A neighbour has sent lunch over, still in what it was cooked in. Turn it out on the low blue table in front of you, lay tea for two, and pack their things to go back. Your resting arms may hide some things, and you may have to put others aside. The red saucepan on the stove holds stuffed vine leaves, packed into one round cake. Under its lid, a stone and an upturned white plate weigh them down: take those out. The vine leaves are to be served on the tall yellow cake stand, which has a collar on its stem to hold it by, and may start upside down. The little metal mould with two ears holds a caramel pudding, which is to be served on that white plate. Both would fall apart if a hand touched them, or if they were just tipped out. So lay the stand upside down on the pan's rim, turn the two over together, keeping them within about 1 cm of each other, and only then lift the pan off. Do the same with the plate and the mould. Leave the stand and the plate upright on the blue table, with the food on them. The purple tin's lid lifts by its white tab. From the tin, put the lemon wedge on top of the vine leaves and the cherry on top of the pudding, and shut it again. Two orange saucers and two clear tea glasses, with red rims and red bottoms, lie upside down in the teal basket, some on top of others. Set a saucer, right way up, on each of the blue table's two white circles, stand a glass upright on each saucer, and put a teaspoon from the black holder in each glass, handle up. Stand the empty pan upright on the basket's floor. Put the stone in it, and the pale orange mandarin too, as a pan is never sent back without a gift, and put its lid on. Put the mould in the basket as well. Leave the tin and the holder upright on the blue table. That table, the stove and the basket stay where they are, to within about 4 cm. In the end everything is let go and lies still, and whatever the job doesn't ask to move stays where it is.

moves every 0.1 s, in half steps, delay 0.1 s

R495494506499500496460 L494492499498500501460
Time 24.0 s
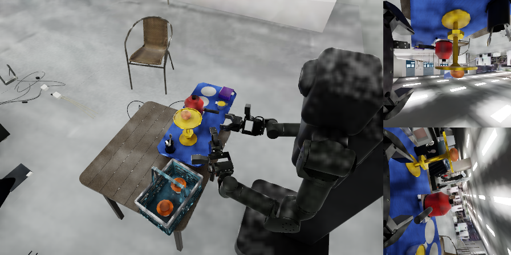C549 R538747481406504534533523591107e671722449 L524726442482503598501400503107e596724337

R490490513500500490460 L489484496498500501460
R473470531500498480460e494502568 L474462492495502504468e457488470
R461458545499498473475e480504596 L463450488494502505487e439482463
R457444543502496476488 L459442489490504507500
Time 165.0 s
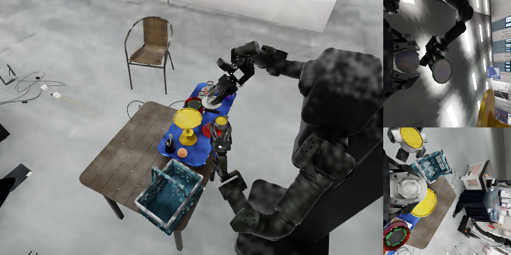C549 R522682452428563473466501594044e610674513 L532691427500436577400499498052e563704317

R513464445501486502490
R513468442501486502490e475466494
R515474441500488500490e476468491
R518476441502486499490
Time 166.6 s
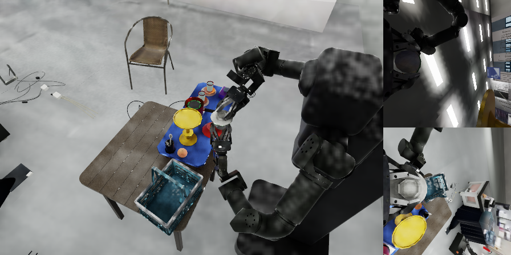C549 R531678423434563460448500586044e598670505 L532691427500436577400499498052e563704317

R500516500
R500514500
R498510501
R498508501
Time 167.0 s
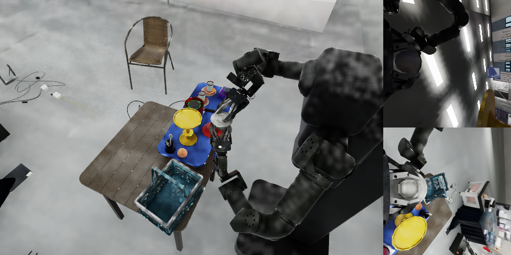C549 R530680422434563460448500586044e598672505 L532691427500436577400499498052e563704317

R501506502
R501504502
hold
hold
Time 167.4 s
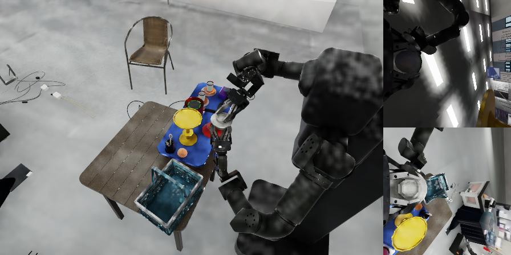C549 R531680422434563460448500585044e599672505 L532691427500436577400499498052e563704317

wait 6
R500500500500498500524
R500500500500498500524
R498500501500500500521
R498500501500500500507
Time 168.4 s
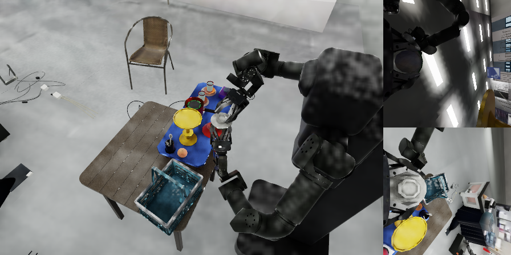C549 R531681423434563459447500585066e599672505 L532691427500436577400499498052e563704317

hold
hold
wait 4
R507494502
R512488506
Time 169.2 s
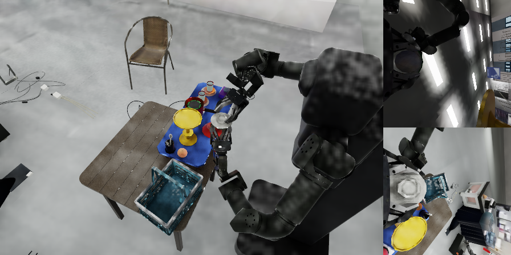C549 R531681423435564459447500585067e599671506 L532691427500436577400499498052e563704317

R524468515
R534454522
R533444527
R533444527
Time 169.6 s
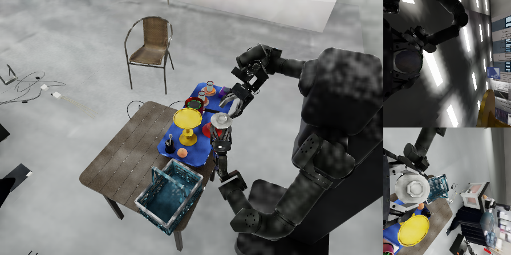C549 R536675426435564459447501585067e601668509 L532691427500436577400499498052e563704317

R521448524507490512540
R510454523514478522540
R504456522517476525530 L500498503
R500456523515476526511 L500496507500504500490
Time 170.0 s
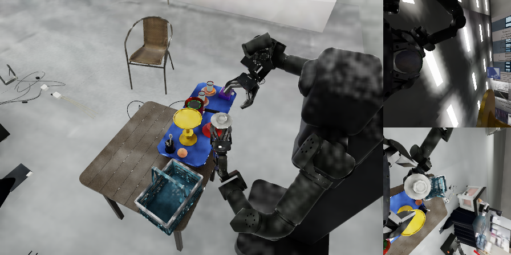C549 R540664432433560456438487577105e603663512 L532691427499436577400499498052e562704318

R499456518515476526500 L501490517500508500490
R499458516515476526500e499502498 L501486524500510500490
R501458514513476527500e515494513 L503484528501512502490
R503458520516478528500 L503482530503514500490
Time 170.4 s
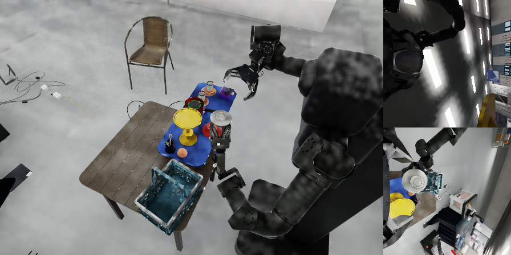C549 R539656436431552450430467563107e604663513 L532689431505436577400498505052e561704320

R506460521516478528500 L501484532502512499490
R506462518516476528500e578474556 L501484532500512500490
R507466520520476530500e601458566 L501484532500514500490
R505476526522480529500 L500482530500514500490
